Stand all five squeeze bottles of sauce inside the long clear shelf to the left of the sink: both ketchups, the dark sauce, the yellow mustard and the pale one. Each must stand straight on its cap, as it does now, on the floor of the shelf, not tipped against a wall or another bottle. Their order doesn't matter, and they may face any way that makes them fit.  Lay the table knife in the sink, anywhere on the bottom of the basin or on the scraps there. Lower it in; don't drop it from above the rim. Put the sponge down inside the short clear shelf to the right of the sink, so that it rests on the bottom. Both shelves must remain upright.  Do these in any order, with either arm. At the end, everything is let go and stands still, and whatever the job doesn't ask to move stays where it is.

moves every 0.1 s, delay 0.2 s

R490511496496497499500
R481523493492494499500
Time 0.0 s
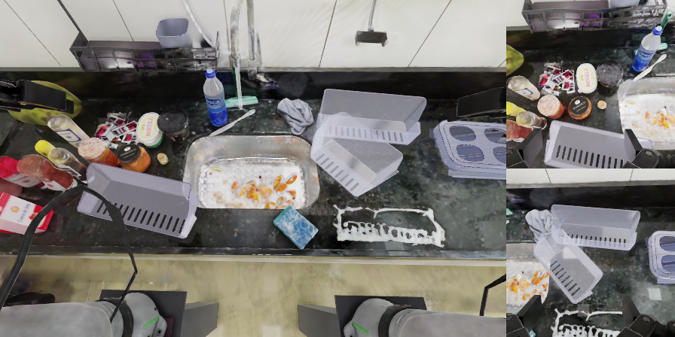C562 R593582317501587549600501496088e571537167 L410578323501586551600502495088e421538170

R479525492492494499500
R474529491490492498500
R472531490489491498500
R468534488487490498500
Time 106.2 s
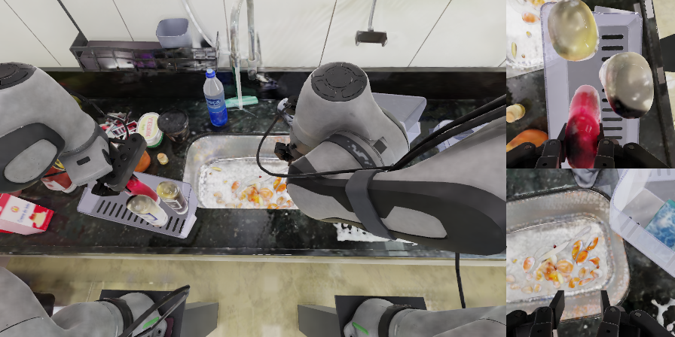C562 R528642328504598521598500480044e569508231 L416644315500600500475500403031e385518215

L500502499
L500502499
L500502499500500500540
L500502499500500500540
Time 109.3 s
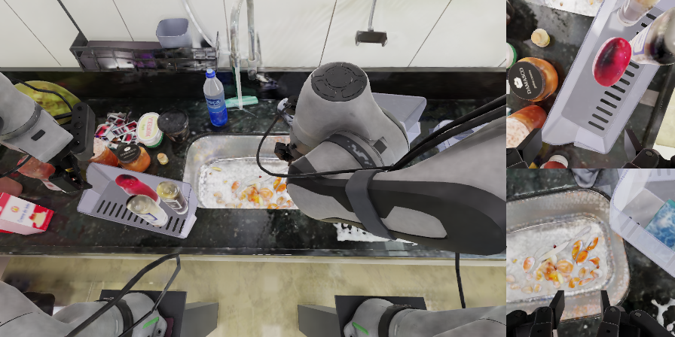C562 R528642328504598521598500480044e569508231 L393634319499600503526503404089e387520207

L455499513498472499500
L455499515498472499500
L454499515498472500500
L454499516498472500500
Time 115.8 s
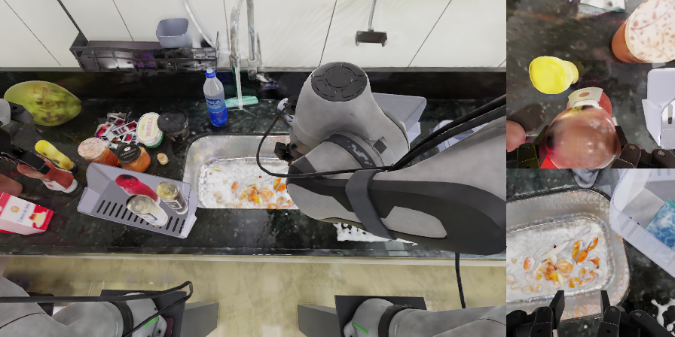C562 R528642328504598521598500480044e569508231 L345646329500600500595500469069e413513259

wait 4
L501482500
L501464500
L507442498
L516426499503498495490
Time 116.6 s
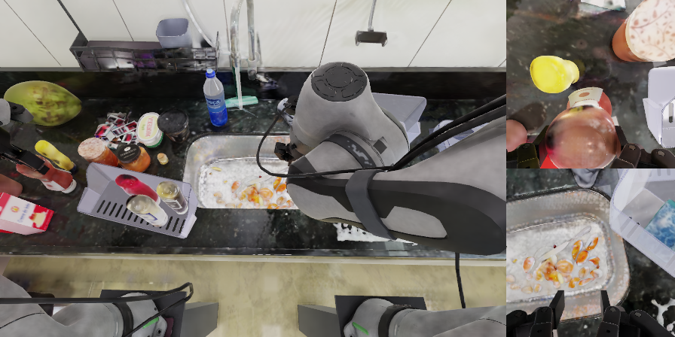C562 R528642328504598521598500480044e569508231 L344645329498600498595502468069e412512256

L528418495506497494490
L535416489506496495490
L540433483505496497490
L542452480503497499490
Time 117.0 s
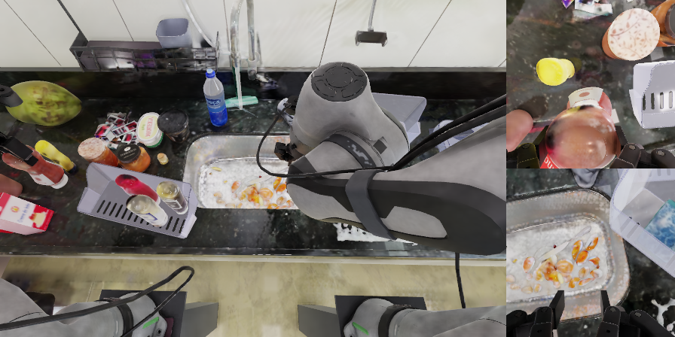C562 R528642328504598521598500480044e569508231 L348633328498600495594501467069e400511237

L543469477502497501490
L533483480
L533490479500497502490
L534493478500497502490
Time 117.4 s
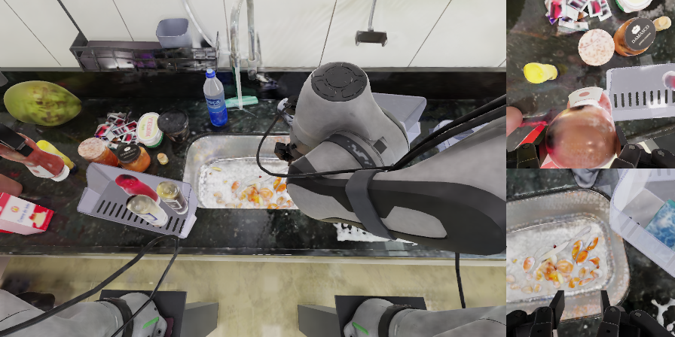C562 R528642328504598521598500480044e569508231 L362615325502600500595498468069e395514215

L538494476500497502490
L529493479500497502490
L530494479500497502490
L529495479500497502490
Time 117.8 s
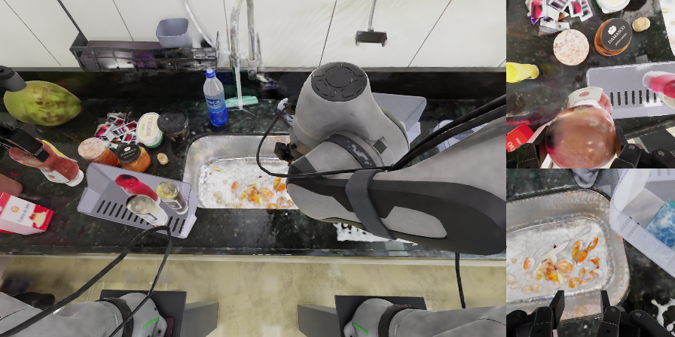C562 R528642328504598521598500480044e569508231 L374615320502600500595498468069e396517207

L530496479500497503490
L528496480500497503490
L518495484500497502490
L512497486501497502490
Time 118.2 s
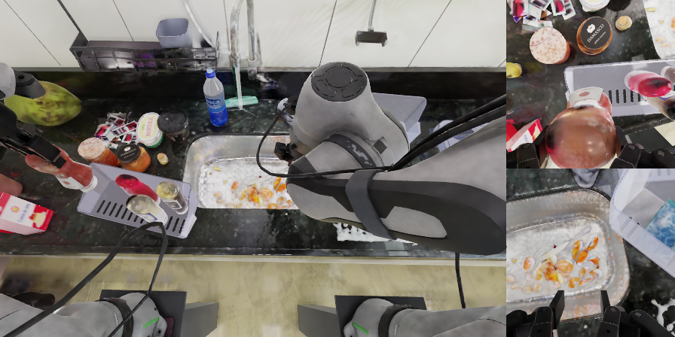C562 R528642328504598521598500480044e569508231 L385615316502600499595498469069e396519200

L509499488501497502490
L508500489500497502490
L507500491500497502490
L506499492500497502490
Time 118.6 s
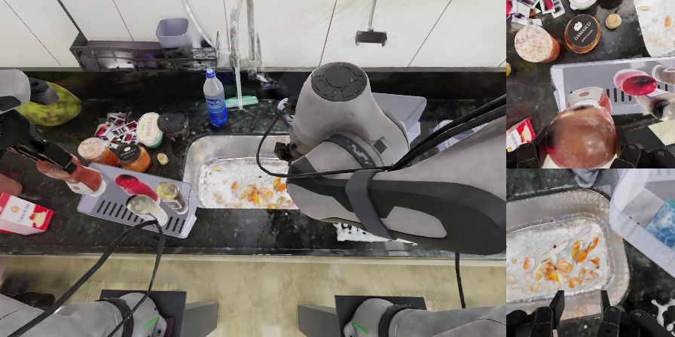C562 R528642328504598521598500480044e569508231 L390616313502600499595498469069e396521197

L505499494501497502490
L505498494501497502490
L505498495501497502490
L504498496502497502490
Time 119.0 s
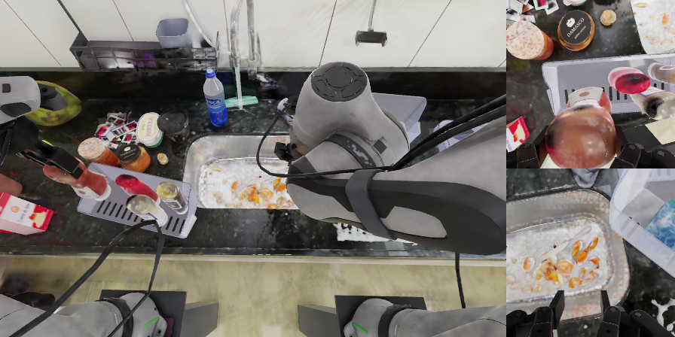C562 R528642328504598521598500480044e569508231 L393618311502600498595498469069e396521195

L501497498502497502490
L499496499502497502490
L497495500502497502490
L496494501502497502490
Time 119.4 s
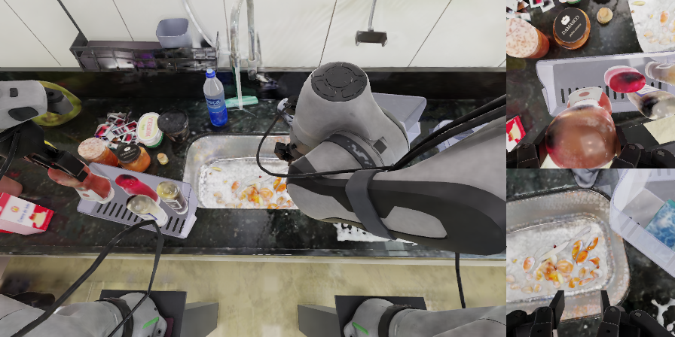C562 R528642328504598521598500480044e569508231 L395619310502600498595498469069e396522194

L496494501502497502490
L496495501502497502490
L496495500
L496497500
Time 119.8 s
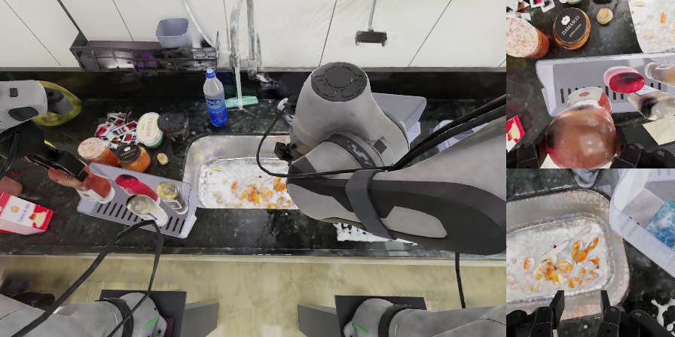C562 R528642328504598521598500480044e569508231 L396619310502600499595498470069e396522194

L498498499
hold
hold
hold
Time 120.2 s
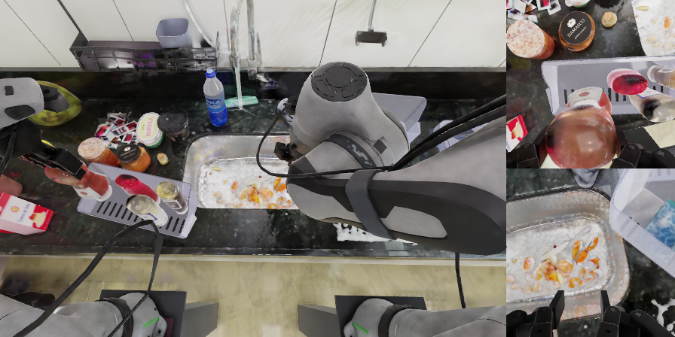C562 R528642328504598521598500480044e569508231 L395617311500600501596500472069e395523193

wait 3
L499515499
L500530499
L500533500
L500541502
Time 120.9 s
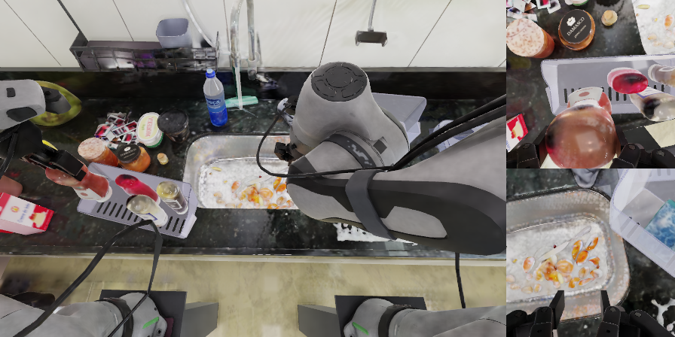C562 R528642328504598521598500480044e569508231 L395618310500600500596500472069e395523192

L499543504
L498543504
L498539504
L497533504
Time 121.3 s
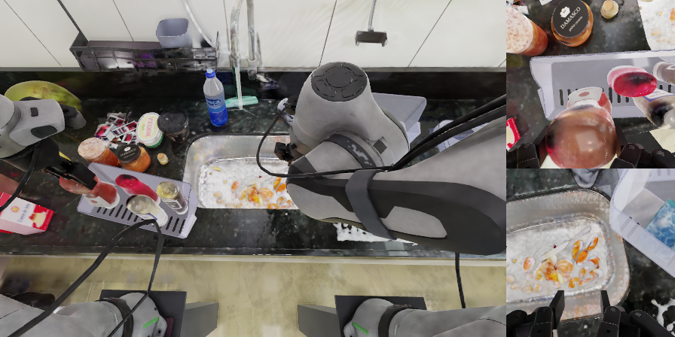C562 R528642328504598521598500480044e569508231 L395629309499600500596500471069e396521196

L497528505
L497523505
L497520505
L498516504
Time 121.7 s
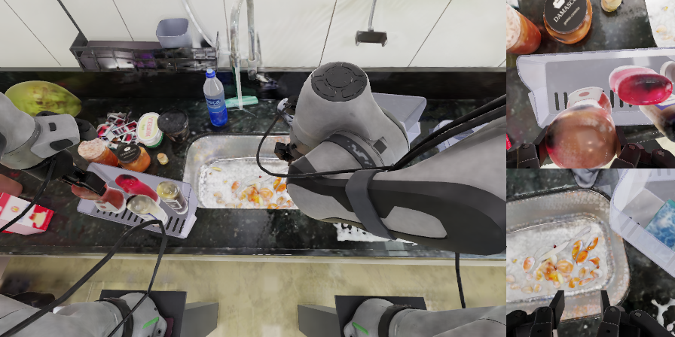C562 R528642328504598521598500480044e569508231 L395637309500600499596500471069e397518201

L498514504
L499514504
L499514504
L499514504e494497514
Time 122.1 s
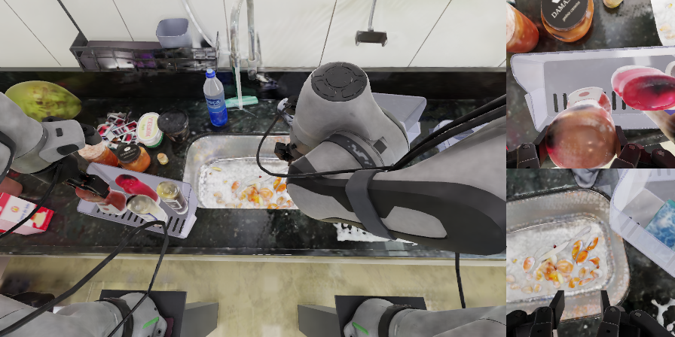C562 R528642328504598521598500480044e569508231 L395642309499600499596500471069e397516205

L499511504e494498512
L500508505
L501505505
L501504505
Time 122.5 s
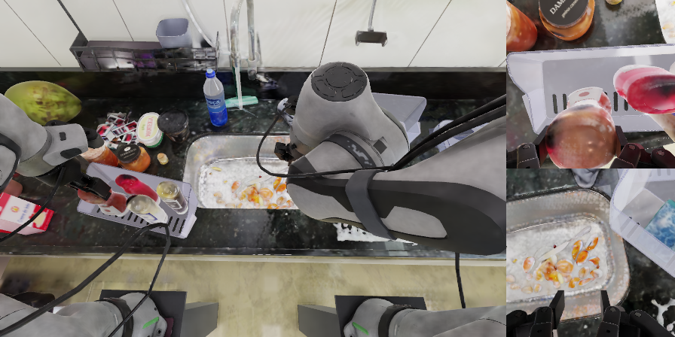C562 R528642328504598521598500480044e569508231 L395645309499600499596500471069e397516207

L501504505
L500504505
L500503504
L500502502
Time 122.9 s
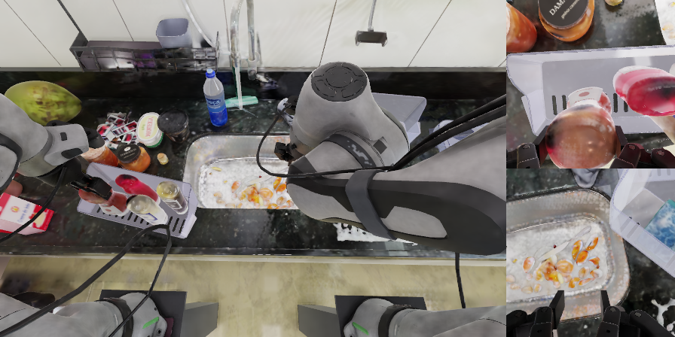C562 R528642328504598521598500480044e569508231 L395645309499600499596500471069e397516208

L500502501
L500502501
L499502501
L499502500
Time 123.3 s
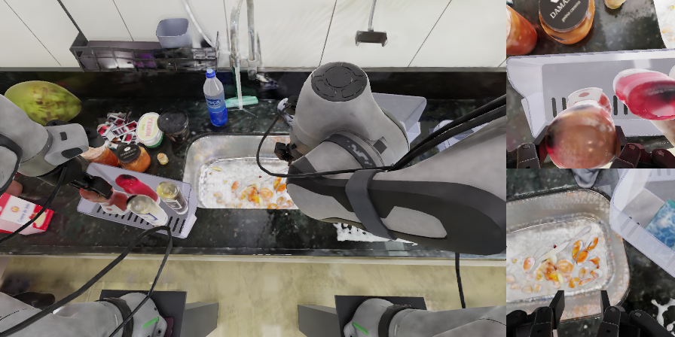C562 R528642328504598521598500480044e569508231 L395645310500600500596500472069e396516208

L499502500
L499502499
L499502499499500500517
L499502499499500500517
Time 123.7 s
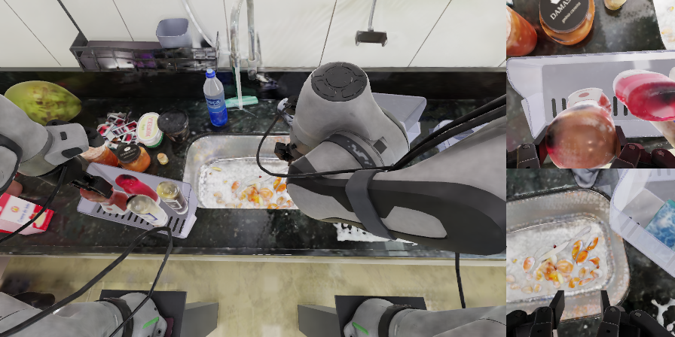C562 R528642328504598521598500480044e569508231 L395645310500600501596500472069e396516208

L499502499499500500517
L499501499499501500511
hold
hold
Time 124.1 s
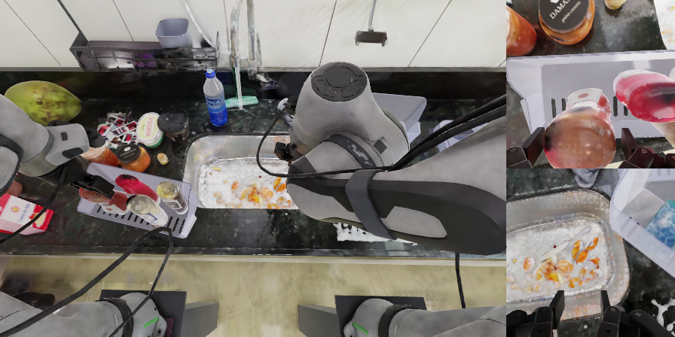C562 R528642328504598521598500480044e569508231 L395646310500600500596500472083e396516209

L499498500
L499498500
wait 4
L500482499500499500500
L500466499
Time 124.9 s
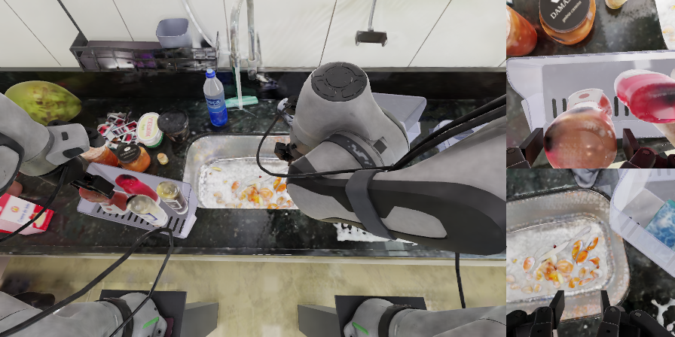C562 R528642328504598521598500480044e569508231 L395646310500600500596500472086e396516209

L494447504500495500500
L490436508501492499500
L480448515501488498500
L472466519501485498500
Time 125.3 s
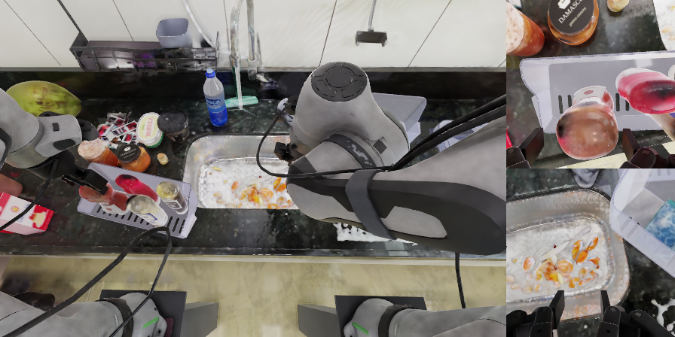C562 R528642328504598521598500480044e569508231 L393640311499600499596501471086e395517206

L467483521499483499500
L464495523498482499500
L462501526497482500500
L461503530497482500500
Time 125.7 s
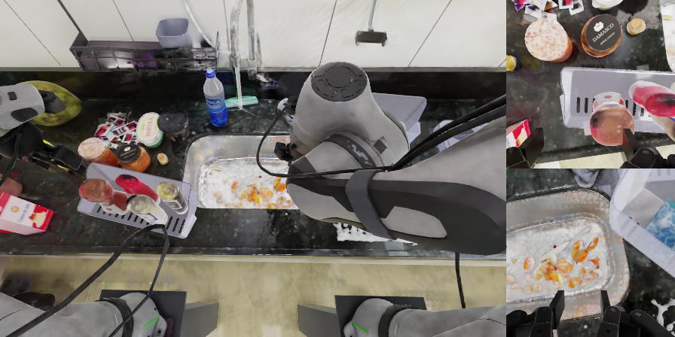C562 R528642328504598521598500480044e569508231 L384626317500600502599500483086e395518203

L473504526498486500500
L472504528498486501500
L471503529499485501500
L465503532499484500500
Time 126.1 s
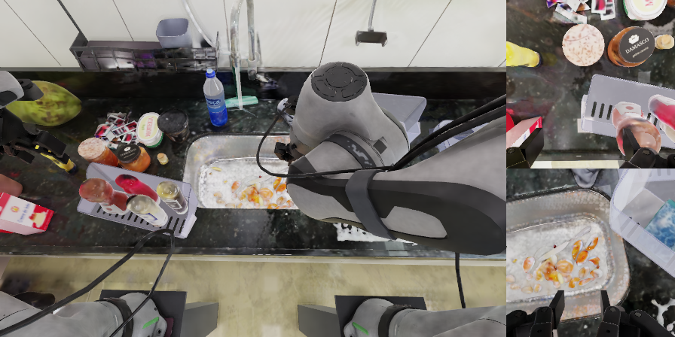C562 R528642328504598521598500480044e569508231 L373626323501600501600499497086e397514214

L472503526499487501500
L470503527499487501500
L469503530499487501500
L463503533500485501500
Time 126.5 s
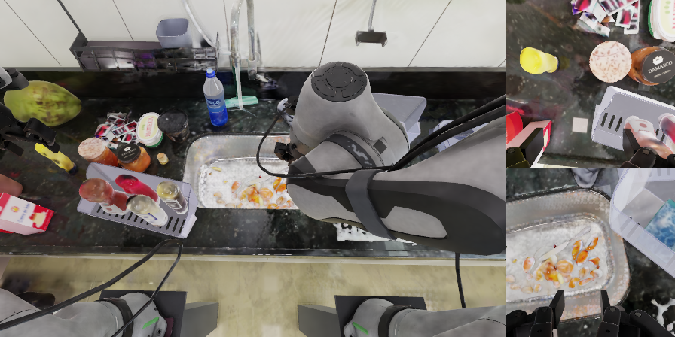C562 R528642328504598521598500480044e569508231 L364626330501600500600499510086e399512225

L470503526499489501500
L467504527499489502500
L468506527499488502500
L468506527499488502500
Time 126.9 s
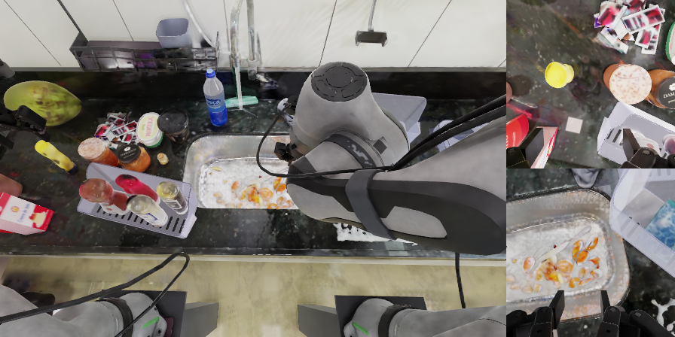C562 R528642328504598521598500480044e569508231 L356626336502600500597498522086e403510237

L469507524499489502500
L477507518499493503500
L482511512498495502500
L487514508499496501500
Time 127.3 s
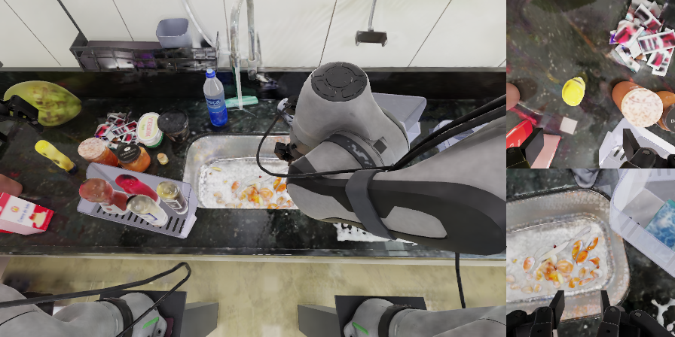C562 R528642328504598521598500480044e569508231 L349626342502600501595498532086e408511250

L488516506499496500500
L490515504500496500500
L491514505500497500500e504507519
L493514506500497500500
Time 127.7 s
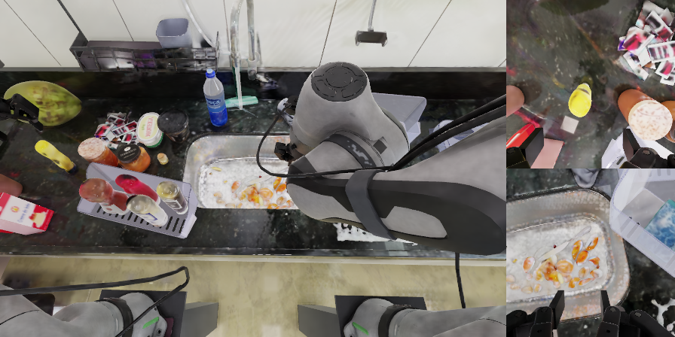C562 R528642328504598521598500480044e569508231 L345629345500600499593500536086e413513260

L494514506501497500500
L494514506501497500500
L495511505
L496509505
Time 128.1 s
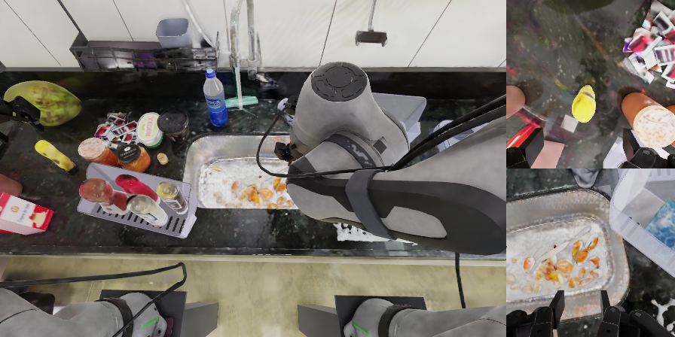C562 R528642328504598521598500480044e569508231 L343632346500600498593501538086e414514264

L497506504
L498505504
L499505504
L499505503
